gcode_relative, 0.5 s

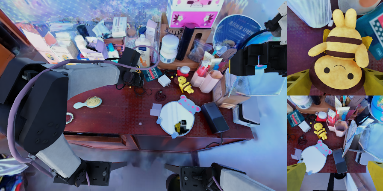R 282 -279 303, 48 1 -88, 4 -100 0, 94. L 422 82 33, 51 -6 -86, -10 -100 1, 71. Camera 54 -3 556, 47 4 -88, 5 -100 -2

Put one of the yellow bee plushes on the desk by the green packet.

T2 G91 G1 X0.4 Y-0.5 Z-7.1 A-0.1 B-0.2 C0.0 S63.6
